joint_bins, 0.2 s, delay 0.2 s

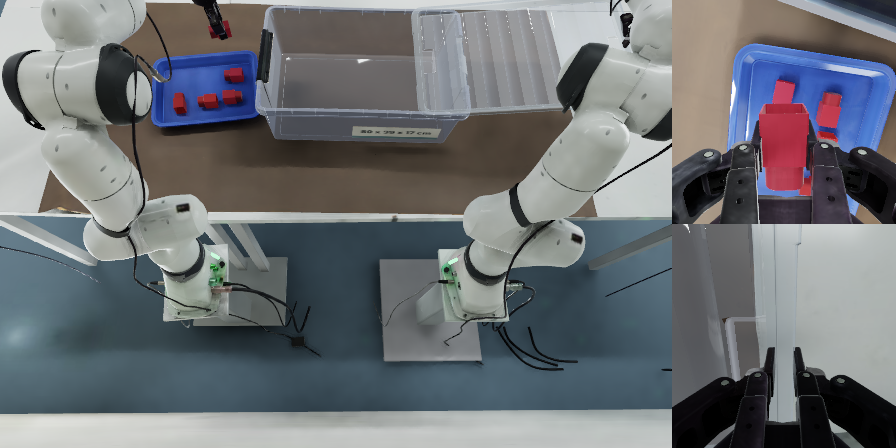R joints -20 17 -16 -87 0 107 -35, 549 -793 239, 0 -9 -100, 0 -100 9, 17. L joints 12 8 -24 -104 -2 116 66, 607 327 198, 3 -9 -100, -96 -29 0, 32. Camera -306 4 1070, 36 -1 -93, 1 -100 1

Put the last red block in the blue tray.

128 128 128 128 128 128 128 0 132 139 132 120 130 145 146 0
